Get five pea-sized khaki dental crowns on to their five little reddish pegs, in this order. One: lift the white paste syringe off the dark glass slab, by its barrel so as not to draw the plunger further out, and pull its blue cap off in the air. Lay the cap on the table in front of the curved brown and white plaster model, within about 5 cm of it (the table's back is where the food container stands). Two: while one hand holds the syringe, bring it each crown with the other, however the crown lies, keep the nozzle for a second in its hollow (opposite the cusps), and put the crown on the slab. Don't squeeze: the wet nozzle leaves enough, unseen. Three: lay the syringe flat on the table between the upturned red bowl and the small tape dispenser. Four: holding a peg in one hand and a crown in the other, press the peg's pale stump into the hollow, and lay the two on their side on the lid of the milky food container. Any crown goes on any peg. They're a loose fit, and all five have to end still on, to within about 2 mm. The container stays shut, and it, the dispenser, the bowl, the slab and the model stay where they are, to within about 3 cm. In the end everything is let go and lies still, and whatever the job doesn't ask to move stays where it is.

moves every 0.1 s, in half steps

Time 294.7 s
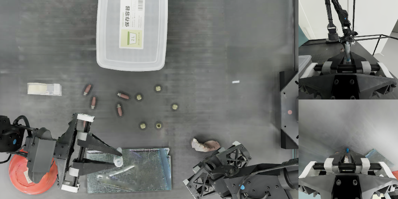C586 R550713212497600500419497442007 L498680218598500481481501402015

R503502503
hold
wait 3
R500500500500502500517
R498500501500500500517
R500500500500500500513
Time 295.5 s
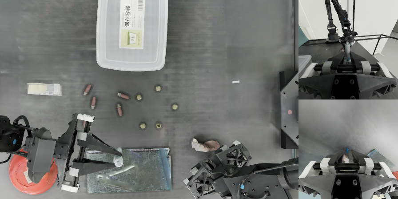C586 R550713212497600500419498441022 L498680218598500481481501402015

hold
hold
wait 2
R500478500
R497454499
R485418512499492503500
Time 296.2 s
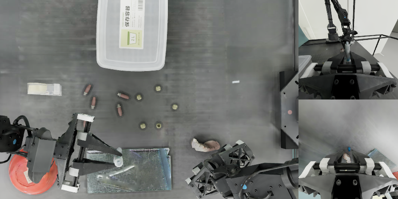C586 R551710213499600501419500441023 L498680218598500481481501402015

R472394524498482505500
R454406552498466505500
R444430572499456503500
R434460592499446503500
R429474601497440503500
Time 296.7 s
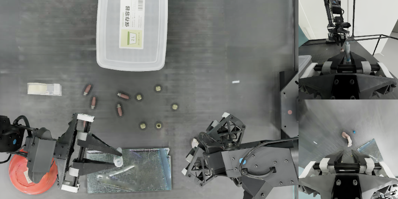C586 R544696226499600501440500420023 L498680218598500481481501402015

R430494598497440503500
R434508592498444501500
R449526573499454503500
R459538554499466503500
R474532528499480504500
